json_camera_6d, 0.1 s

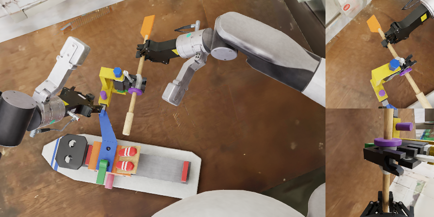R -54 -140 911, -76 6 64, -62 -34 -70, 11. L -177 -24 829, 34 -17 93, 82 54 -20, 0. Camera 979, 0 -28 -96
{"right": {"position": [-0.054, -0.140, 0.911], "rotation": [-0.180, 0.937, -0.299, -0.620, -0.344, -0.705], "gripper": 0.011}, "left": {"position": [-0.177, -0.024, 0.829], "rotation": [0.464, -0.825, -0.323, 0.819, 0.538, -0.198], "gripper": 0.000}}

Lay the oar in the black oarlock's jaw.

{"right": {"position": [-0.056, -0.145, 0.913], "rotation": [-0.154, 0.941, -0.301, -0.623, -0.329, -0.709], "gripper": 0.000}, "left": {"position": [-0.177, -0.024, 0.829], "rotation": [0.464, -0.825, -0.324, 0.819, 0.538, -0.197], "gripper": 0.000}}
